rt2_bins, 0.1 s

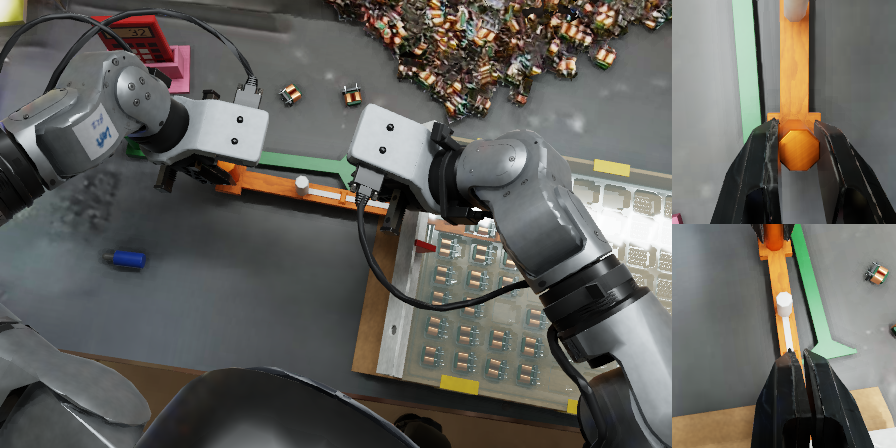R 279 87 93, -14 68 -72, 98 18 -2, 3. L 240 211 51, 12 -42 -90, -96 -29 1, 18. Camera 100 17 724, 20 11 -97, 47 -88 0

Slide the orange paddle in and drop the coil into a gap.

0 127 129 126 129 129 128 245 128 129 128 128 128 128 255
